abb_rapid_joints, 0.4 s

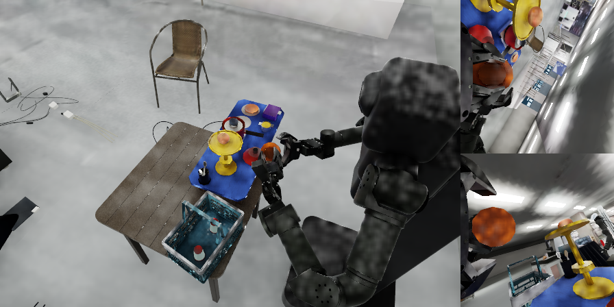R joints 16 -30 28 -118 -130 14 12, 367 -13 339, 69 68 25, -10 43 -90, 107. L joints -8 55 -39 -124 72 8 -18, 375 21 360, 36 -93 0, -82 -31 48, 46. Camera 228 750 1192, 26 -60 -75, -92 -39 0
T_ROB_R: MoveAbsJ [16.0,-29.9,27.9,-117.9,-129.7,13.8,12.2], vmax, fine, tool0;
T_ROB_R: g_MoveTo 106.6;
T_ROB_L: MoveAbsJ [-7.6,54.8,-39.0,-123.6,72.3,8.4,-18.0], vmax, fine, tool0;
T_ROB_L: g_MoveTo 46.0;

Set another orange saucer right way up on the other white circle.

T_ROB_R: MoveAbsJ [13.7,-28.1,28.9,-116.9,-129.6,13.2,10.7], vmax, fine, tool0;
T_ROB_R: g_MoveTo 106.5;
T_ROB_L: g_MoveTo 0.0;
